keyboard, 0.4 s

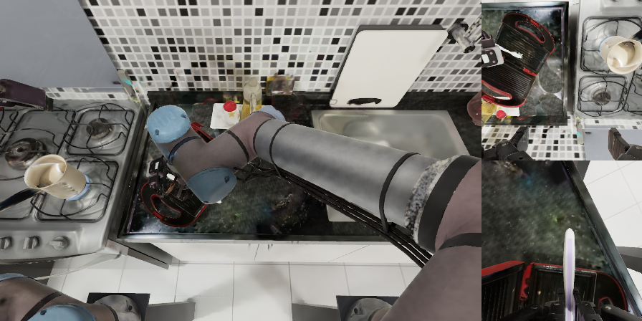R -135 667 275, 0 100 -1, -47 -1 -88, 10. L -386 333 300, 2 88 48, -100 0 4, 88. Camera 948, -1 87 48, 100 1 0

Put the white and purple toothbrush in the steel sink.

R> d55 r40 s27 x10
